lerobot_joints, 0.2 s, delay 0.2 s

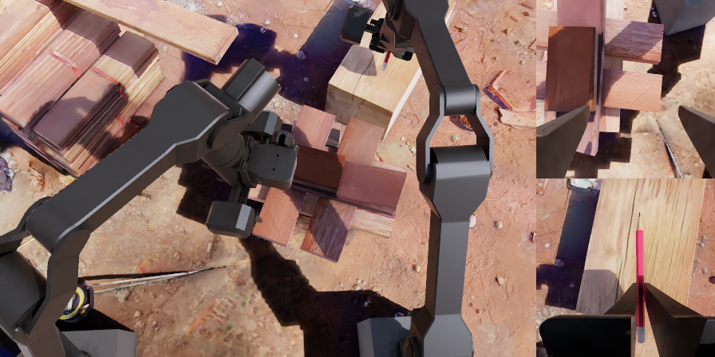R joints 1 141 126 -53 9 22, 565 -293 175, 36 -16 -92, -39 -92 0, 5. L joints -43 110 96 -66 21 63, 254 -38 261, -13 -38 -92, -96 30 1, 85. Camera 13 -28 975, 34 -2 -94, -4 -100 1
{"right_j1.pos": 1.5, "right_j2.pos": 141.3, "right_j3.pos": 126.0, "right_j4.pos": -53.3, "right_j5.pos": 9.4, "right_j6.pos": 22.3, "right_grip.pos": 5, "left_j1.pos": -42.6, "left_j2.pos": 109.6, "left_j3.pos": 95.6, "left_j4.pos": -65.9, "left_j5.pos": 21.2, "left_j6.pos": 62.6, "left_grip.pos": 99}

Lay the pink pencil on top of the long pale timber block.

{"right_j1.pos": 1.5, "right_j2.pos": 142.2, "right_j3.pos": 127.3, "right_j4.pos": -53.9, "right_j5.pos": 9.5, "right_j6.pos": 22.4, "right_grip.pos": 0, "left_j1.pos": -42.6, "left_j2.pos": 109.6, "left_j3.pos": 95.6, "left_j4.pos": -65.9, "left_j5.pos": 21.2, "left_j6.pos": 62.6, "left_grip.pos": 100}
